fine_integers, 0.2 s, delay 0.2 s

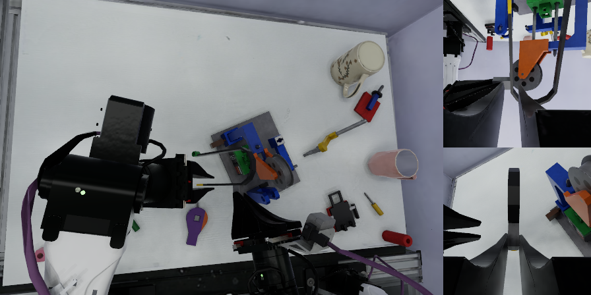R 258 53 245, 96 10 -26, -4 -87 -49, 12. L 287 122 242, -4 -59 -80, 100 -3 -3, 16. Camera 297 199 700, 12 -23 -97, -2 -97 23
25839,5324,24514,-21794,4784,-16185,1171,28702,12151,24176,18820,18551,-6549,1564

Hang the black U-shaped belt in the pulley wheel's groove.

26531,3515,30230,-22619,2331,-16313,0,27530,14420,24543,19875,16970,-4494,1604
